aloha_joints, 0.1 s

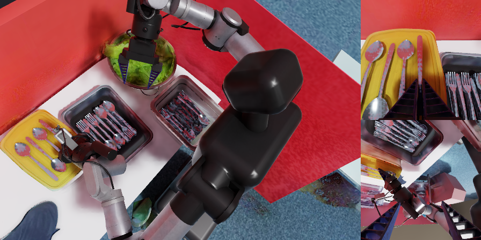R joints -100 -31 48 -51 -118 98 19, 377 67 387, -32 51 -80, -84 -54 0, 79. L joints -5 58 -10 -119 21 53 46, 471 347 163, 80 3 -60, 3 -100 0, 12. Camera 117 422 1176, 7 -41 -91, -75 -62 22
[-0.080, 1.005, -0.168, -2.075, 0.370, 0.919, 0.803, 0.11, -1.747, -0.536, 0.845, -0.890, -2.059, 1.711, 0.335, 0.76]

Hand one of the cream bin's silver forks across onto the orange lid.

[-0.078, 0.994, -0.175, -2.064, 0.357, 0.905, 0.805, 0.00, -1.748, -0.536, 0.846, -0.889, -2.059, 1.710, 0.335, 0.77]
